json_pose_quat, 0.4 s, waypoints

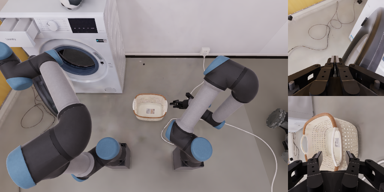R 407 -180 201, 22 74 -63, -8 -64 -77, 47. L 347 724 683, 22 36 -91, 85 -52 0, 1. Camera -153 42 1373, 48 2 -87, 1 -100 -1
{"right": {"position": [0.407, -0.180, 0.201], "rotation": [0.419, -0.900, 0.081, -0.083], "gripper": 0.047}, "left": {"position": [0.347, 0.724, 0.683], "rotation": [0.105, -0.852, -0.478, -0.188], "gripper": 0.001}}

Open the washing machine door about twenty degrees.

{"right": {"position": [0.407, -0.181, 0.201], "gripper": 0.046}, "left": {"position": [0.362, 0.687, 0.683], "rotation": [0.104, -0.853, -0.476, -0.188], "gripper": 0.000}}
